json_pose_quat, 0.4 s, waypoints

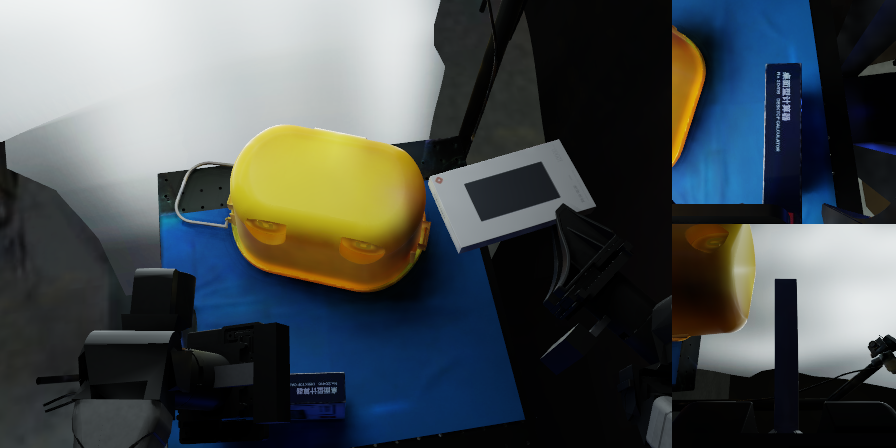R 463 -259 213, 81 58 -1, 2 -1 100, 11. L 322 167 155, 3 -45 -89, -99 11 -8, 67. Camera 170 59 929, 40 -6 -91, -14 -99 0
{"right": {"position": [0.463, -0.259, 0.213], "rotation": [0.316, 0.332, 0.628, 0.629], "gripper": 0.011}, "left": {"position": [0.322, 0.167, 0.155], "rotation": [0.142, 0.643, -0.730, 0.183], "gripper": 0.067}}

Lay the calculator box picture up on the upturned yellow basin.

{"right": {"gripper": 0.000}, "left": {"position": [0.324, 0.165, 0.138], "rotation": [0.154, 0.642, -0.731, 0.173], "gripper": 0.061}}
